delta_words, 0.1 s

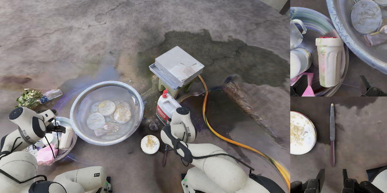R 167 1108 328, -6 97 -24, 97 0 -24, 34. L -563 1024 392, 10 99 12, 99 -10 -2, 88. Camera 1282, 0 84 55, 100 0 0

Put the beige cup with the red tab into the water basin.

R left 21 down 25 near 12 tipnear 2 cw 1 open 1 L left 17 down 14 near 1 tipnear 2 cw 1 tipleft 1
